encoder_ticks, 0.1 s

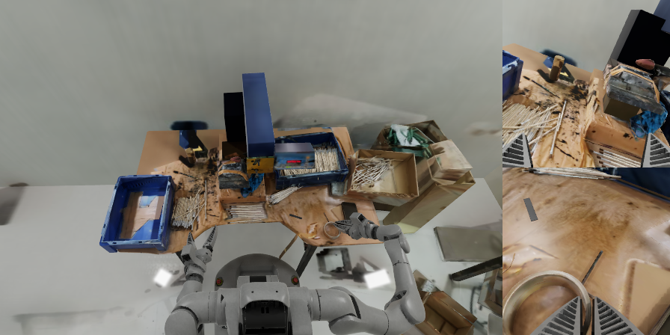R joints -93 -62 14 -85 26 -15 57, 460 -427 26, 48 48 -74, 71 -71 0, 10. L joints 141 -18 -9 -167 -18 30 -12, 358 249 225, 94 -2 -35, 10 -93 34, 119. Camera -131 34 1445, 56 -1 -83, -2 -100 0
994,1338,2205,1076,2343,1874,2697,10,3657,1847,1950,143,1844,2393,1913,119

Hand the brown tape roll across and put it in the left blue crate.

990,1338,2207,1072,2341,1875,2691,0,3657,1847,1950,143,1844,2393,1913,119
